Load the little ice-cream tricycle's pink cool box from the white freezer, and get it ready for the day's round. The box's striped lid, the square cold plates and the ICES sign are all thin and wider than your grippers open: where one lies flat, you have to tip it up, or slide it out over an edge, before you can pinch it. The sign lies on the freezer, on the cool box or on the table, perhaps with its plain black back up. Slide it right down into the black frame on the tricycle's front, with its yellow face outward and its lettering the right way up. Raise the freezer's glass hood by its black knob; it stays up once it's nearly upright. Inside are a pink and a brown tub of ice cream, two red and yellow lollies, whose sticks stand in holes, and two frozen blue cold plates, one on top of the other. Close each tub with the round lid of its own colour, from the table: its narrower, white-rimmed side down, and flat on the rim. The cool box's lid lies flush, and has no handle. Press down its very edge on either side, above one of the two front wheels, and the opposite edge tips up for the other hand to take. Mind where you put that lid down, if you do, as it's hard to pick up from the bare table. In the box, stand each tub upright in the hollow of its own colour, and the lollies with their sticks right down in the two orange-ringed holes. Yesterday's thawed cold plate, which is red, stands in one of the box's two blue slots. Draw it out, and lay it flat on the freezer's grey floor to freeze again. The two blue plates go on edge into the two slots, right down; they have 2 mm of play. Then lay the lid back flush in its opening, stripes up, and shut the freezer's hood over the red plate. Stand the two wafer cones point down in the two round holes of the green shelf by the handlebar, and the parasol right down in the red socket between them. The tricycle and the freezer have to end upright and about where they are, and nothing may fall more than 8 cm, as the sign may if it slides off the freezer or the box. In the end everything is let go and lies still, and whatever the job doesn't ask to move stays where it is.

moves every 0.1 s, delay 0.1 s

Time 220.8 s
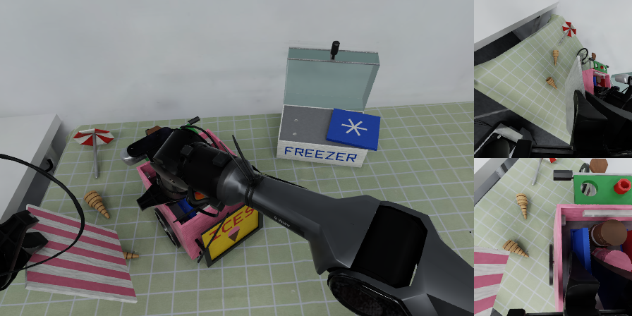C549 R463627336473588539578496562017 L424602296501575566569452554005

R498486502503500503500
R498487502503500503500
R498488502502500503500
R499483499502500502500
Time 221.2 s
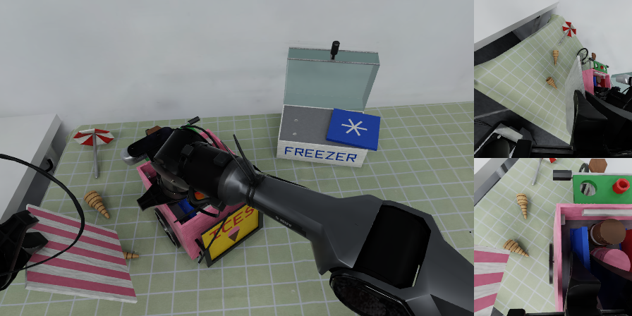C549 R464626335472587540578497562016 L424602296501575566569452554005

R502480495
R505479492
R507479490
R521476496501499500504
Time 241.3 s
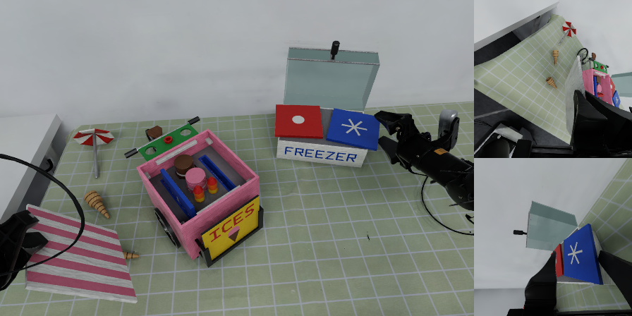C549 R576627378464518592534594495077 L424602296501575566569452554005

R508510505497503508500
R507508504498502504500
R506506503
R506505502
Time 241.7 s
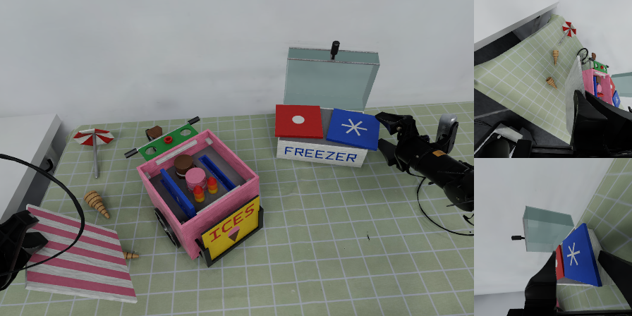C549 R576628379464518592528596493077 L424602296501575566569452554005

R506505502
R506505502
R505504501
R503503500
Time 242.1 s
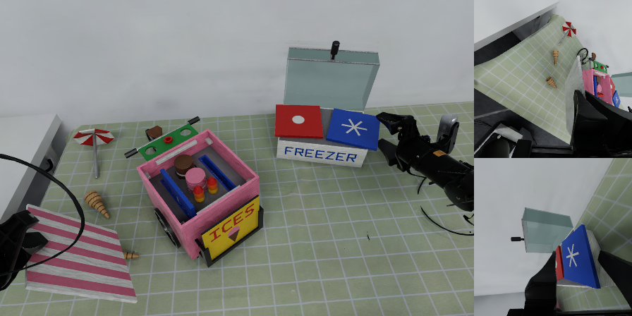C549 R577628380465518592528596492077 L424602296501575566569452554005

hold
hold
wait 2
R496501506
R493502513500500501500
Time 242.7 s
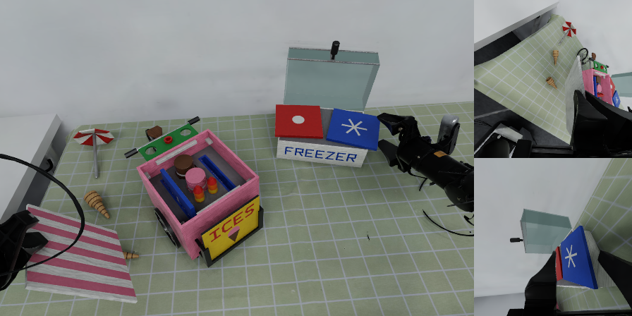C549 R578629380465518592528596492077 L424602296501575566569452554005

R491503517
R490505517
R492505512
R493505510499500501500
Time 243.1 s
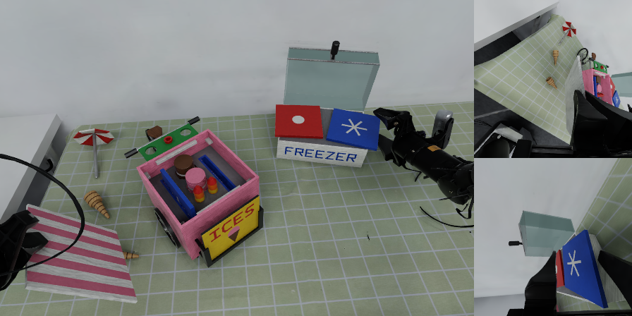C549 R577629385465517592527596493077 L424602296501575566569452554005

R493504510
R493504510
R493504508
R494498505
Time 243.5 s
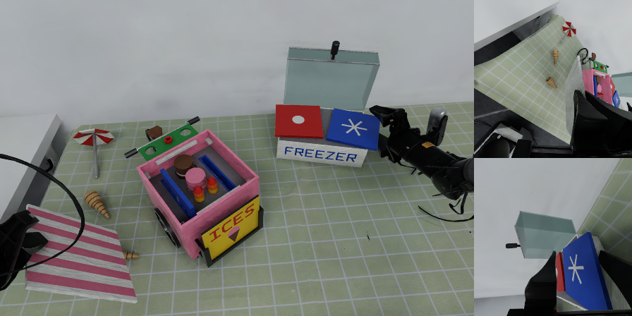C549 R576630388465516592526596493077 L424602296501575566569452554005

R494493502
R495494501499500500460
R496493501500500500460
R496493501501500499460
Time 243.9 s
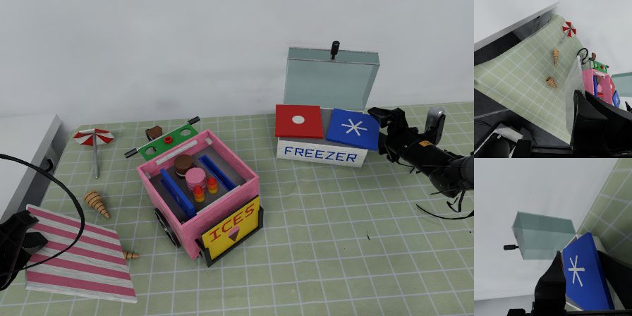C549 R575631389465517592526596492044 L424602296501575566569452554005

R495493501501500499460
R495492500501500499469
R495492500501499499487
R496500500499499499493
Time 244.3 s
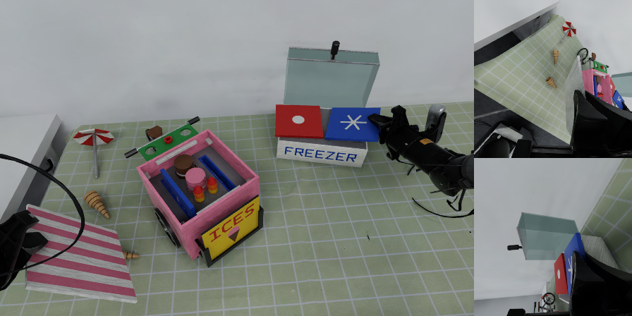C549 R575629389465516592526596493008 L424602296501575566569452554005

R498500499500500500493
R498500499500500500493
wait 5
R503487498500500498493
R506473497501500496493
